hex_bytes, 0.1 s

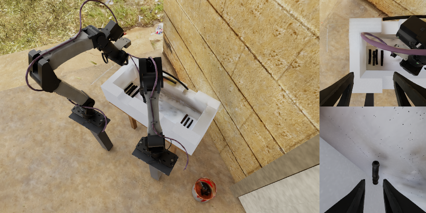R -73 965 613, -15 92 -36, 95 24 22, 27. L -197 733 726, 24 91 35, 82 0 -58, 60. Camera 1401, 0 85 52, 100 0 0

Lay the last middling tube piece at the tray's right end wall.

806805820800800800AEE800800800800800800544
